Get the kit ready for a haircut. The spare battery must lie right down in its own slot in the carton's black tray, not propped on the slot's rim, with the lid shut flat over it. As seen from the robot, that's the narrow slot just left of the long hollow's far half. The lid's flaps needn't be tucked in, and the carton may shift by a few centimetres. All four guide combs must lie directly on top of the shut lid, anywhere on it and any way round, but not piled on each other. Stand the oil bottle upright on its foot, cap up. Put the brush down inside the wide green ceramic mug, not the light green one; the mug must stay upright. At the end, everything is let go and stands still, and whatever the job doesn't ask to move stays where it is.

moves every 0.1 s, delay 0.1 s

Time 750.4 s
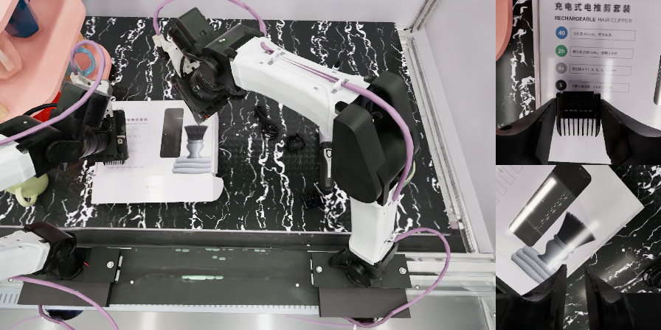C563 R475647355459587528570510571021 L426659340495579561600501506046

R522513536498524496513 L502507512506501499490
R521511538499524497512 L501501509505501500490
R518508535499522498508 L499501506503501501490
R522511538499523497512 L497502503
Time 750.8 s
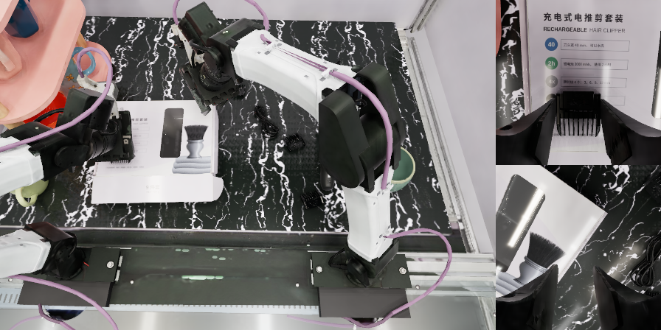C563 R479651365467588534582508557037 L428662343498576565600499505046

R525512540499525497511 L496503502
R521509535499522497508 L496504501
R524512535499523496512 L496504500
R526514536498525496512 L496504500
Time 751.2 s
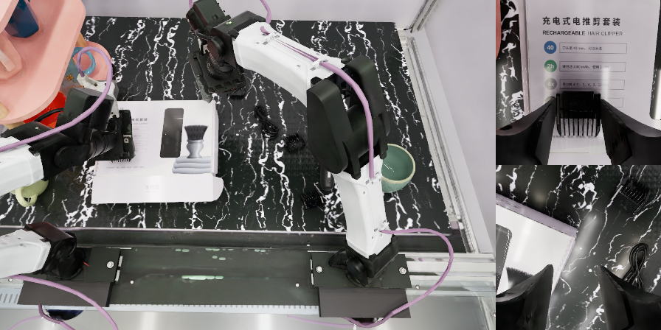C563 R483654377475588540590506543050 L428662343498576565600499504046

R525512531498523496509 L496504500
R528515533497524495512 L496504500
R531517533497526495512 L496504500
R528513528497523495508 L496504500
